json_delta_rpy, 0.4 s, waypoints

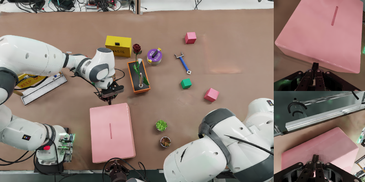R -142 143 92, 56 24 -79, 9 93 35, 0. L 195 193 88, -49 5 -87, -41 87 28, 0. Camera -77 22 1045, 34 0 -94, -1 -100 0

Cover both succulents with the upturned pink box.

{"right": {"position": {"x": 28.4, "y": 3.4, "z": 22.8}, "rotation": {"roll": 0.1, "pitch": -2.6, "yaw": -1.1}}, "left": {"position": {"x": -32.5, "y": -1.3, "z": 20.3}, "rotation": {"roll": 1.1, "pitch": 3.1, "yaw": -0.5}}}
